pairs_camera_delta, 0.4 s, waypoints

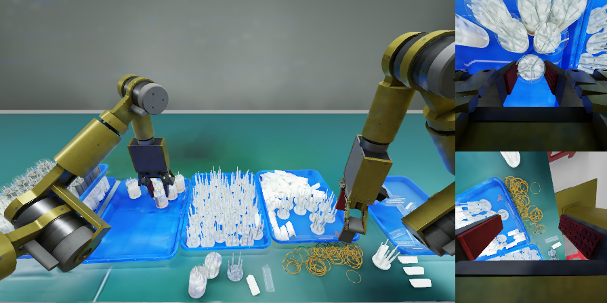R 256 162 486, 0 85 52, -33 49 -80, 83. L -220 133 704, -1 80 60, 100 -1 4, 39. Base. Camera 543, 0 -85 -52

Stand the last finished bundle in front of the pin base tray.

R: position x=+0 y=+0 z=+0 rotation rx=+0.0 ry=+0.0 rz=+0.1 | L: position x=+6 y=-31 z=-57 rotation rx=+0.3 ry=+0.6 rz=-0.4 grip=-4 | base forward=+0 left=+0 turn_left=+0.0
